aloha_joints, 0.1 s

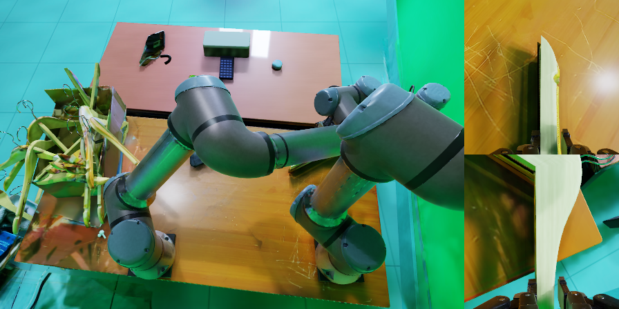R joints 44 -87 130 -133 -89 73, 381 -509 70, 0 0 -100, 87 -49 0, 23. L joints 23 -47 67 -94 -92 -6, 377 -273 69, -14 25 -96, 87 49 0, 23. Camera -133 18 987, 47 3 -88, 2 -100 -2
[0.395, -0.815, 1.171, -1.633, -1.602, -0.101, 0.27, 0.764, -1.516, 2.270, -2.329, -1.562, 1.282, 0.27]

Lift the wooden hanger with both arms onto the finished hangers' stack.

[0.394, -0.816, 1.179, -1.639, -1.603, -0.103, 0.00, 0.762, -1.512, 2.273, -2.335, -1.563, 1.279, 0.00]
